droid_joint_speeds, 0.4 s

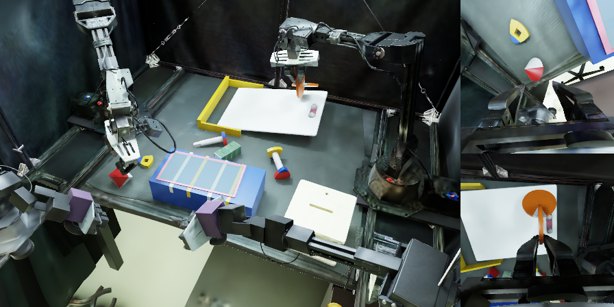R joints -25 14 -6 -21 84 67, 235 -117 176, 31 -19 -93, 0 -98 20, 8. L joints -46 6 18 -10 75 -99, -263 278 102, 2 24 -97, -58 -79 -21, 62. Camera -799 -279 800, 68 27 -68, 37 -93 0

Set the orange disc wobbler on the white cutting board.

[0.02, 0.06, -0.05, -0.06, 0.00, 0.03, 1.00, -0.03, 0.04, -0.02, -0.03, 0.02, -0.05, 0.00]
